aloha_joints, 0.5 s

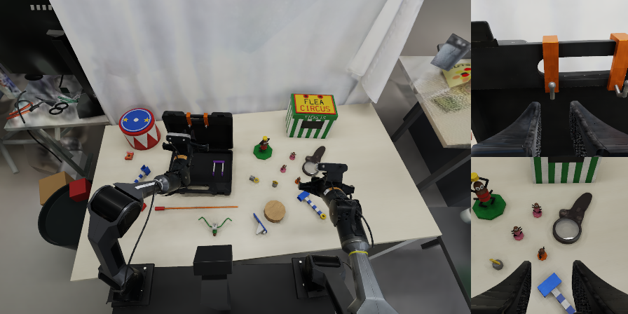R joints -11 49 -31 0 29 1, 256 -330 222, 74 -9 -67, -12 -99 0, 33. L joints -30 109 -55 -38 -46 24, 482 118 205, 98 -8 -18, -8 -100 -1, 24. Camera -112 -33 950, 54 -3 -84, -5 -100 0
[-0.531, 1.911, -0.965, -0.659, -0.802, 0.421, 0.25, -0.188, 0.860, -0.548, -0.007, 0.510, 0.019, 0.33]

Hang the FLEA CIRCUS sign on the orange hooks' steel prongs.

[-0.539, 1.888, -0.942, -0.666, -0.816, 0.417, 0.25, -0.188, 0.860, -0.548, -0.007, 0.510, 0.019, 0.34]
